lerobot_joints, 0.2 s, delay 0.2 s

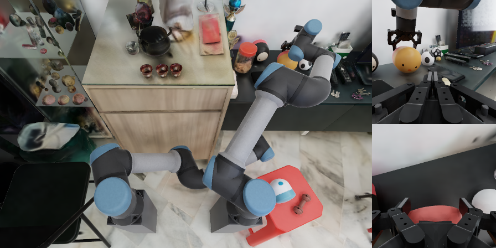R joints -214 -26 41 -131 -82 -16, 887 -644 222, 43 -12 -89, -28 -96 -1, 78. L joints -247 42 -57 -162 -68 -1, 567 -519 226, 70 -71 -4, -71 -71 1, 1. Camera -152 18 1104, 51 -2 -86, 0 -100 2
{"right_j1.pos": -214.1, "right_j2.pos": -26.1, "right_j3.pos": 41.3, "right_j4.pos": -130.5, "right_j5.pos": -82.2, "right_j6.pos": -15.6, "right_grip.pos": 92, "left_j1.pos": -247.5, "left_j2.pos": 41.7, "left_j3.pos": -57.1, "left_j4.pos": -162.1, "left_j5.pos": -67.8, "left_j6.pos": -1.3, "left_grip.pos": 1}

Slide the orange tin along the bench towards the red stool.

{"right_j1.pos": -213.9, "right_j2.pos": -31.4, "right_j3.pos": 51.0, "right_j4.pos": -136.2, "right_j5.pos": -84.7, "right_j6.pos": -10.5, "right_grip.pos": 92, "left_j1.pos": -247.2, "left_j2.pos": 40.2, "left_j3.pos": -59.4, "left_j4.pos": -149.7, "left_j5.pos": -63.2, "left_j6.pos": -5.7, "left_grip.pos": 0}
